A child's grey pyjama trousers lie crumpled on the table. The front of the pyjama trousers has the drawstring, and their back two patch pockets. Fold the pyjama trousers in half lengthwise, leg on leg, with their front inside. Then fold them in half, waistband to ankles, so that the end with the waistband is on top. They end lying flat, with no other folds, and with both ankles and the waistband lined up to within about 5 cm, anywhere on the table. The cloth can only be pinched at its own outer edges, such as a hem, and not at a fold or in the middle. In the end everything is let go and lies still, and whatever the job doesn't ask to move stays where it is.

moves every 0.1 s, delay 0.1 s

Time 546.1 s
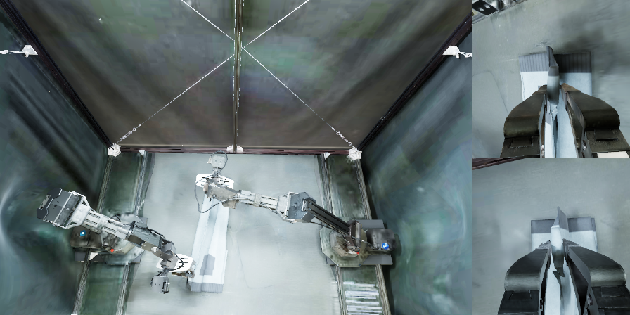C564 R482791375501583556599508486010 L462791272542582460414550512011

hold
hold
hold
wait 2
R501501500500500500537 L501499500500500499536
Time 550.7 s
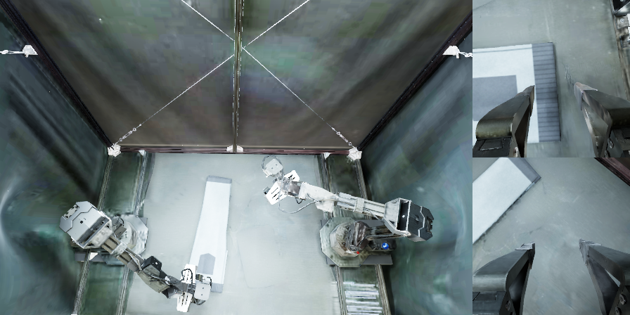C564 R533763355460583540574503567046 L473798261551586495484504401042

R504508500 L503498496499498498500
R501508502 L502498498
R499507502 L501498499
R498508501 L501498501
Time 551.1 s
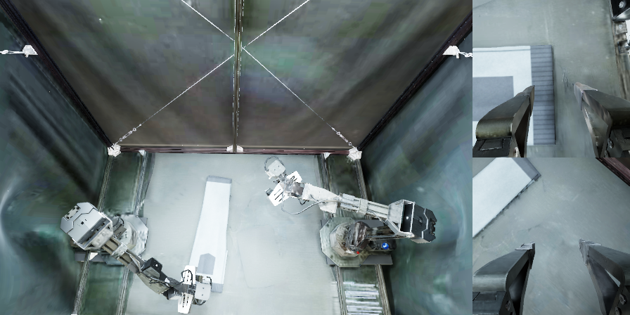C564 R535764354459582539572503569046 L474798260552585495488502401042

R498508502 L501497500
R498507502 L501498500
R499507502 L501498500
R499505501 L501498499
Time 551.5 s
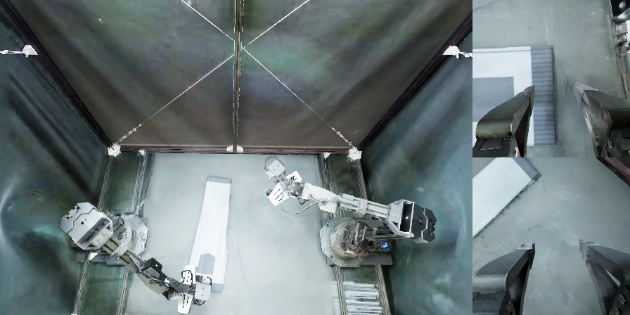C564 R535764354459582539572503569046 L474798260553585495487502401042

R499504500
hold
hold
hold
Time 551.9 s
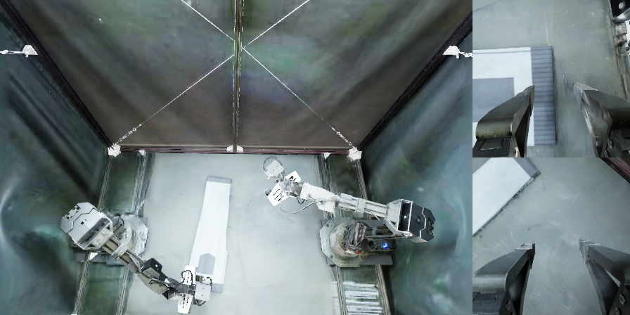C564 R535765354460583539572503569046 L474798260553585495487503401042

hold
L502502501
L504504501
L505506501
L506508502
L507508503
L508509504
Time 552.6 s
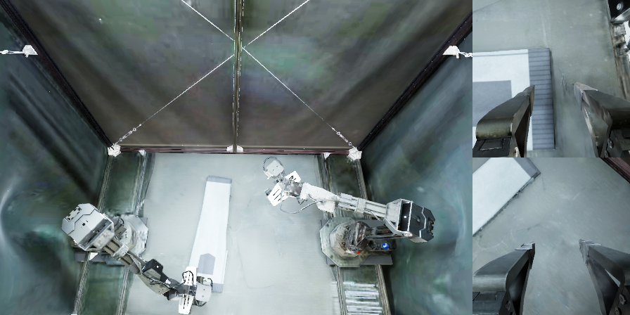C564 R535765354460583539572503569046 L475799259553585495486502401042

L508509505
L508509504
L508509504
L508509504
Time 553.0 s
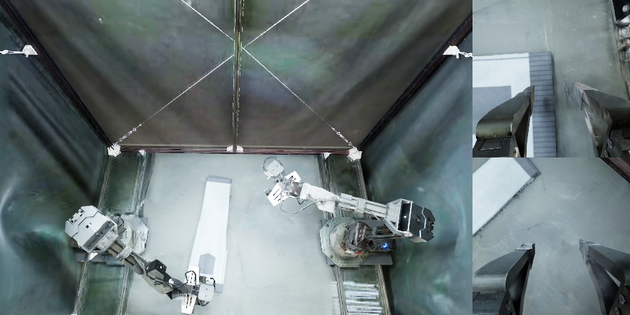C564 R535765354460583539572503569046 L477801259553585495486502401042

L508509505
L508508504
L505510505
L504510504
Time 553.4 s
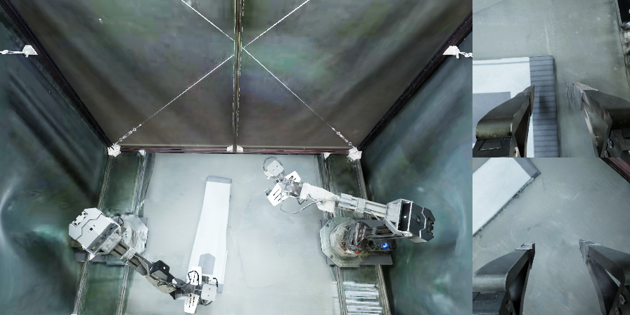C564 R535765354460583539572503569046 L479804259553585495486502401042

L502508504
L501508504
L501510505
L500509505
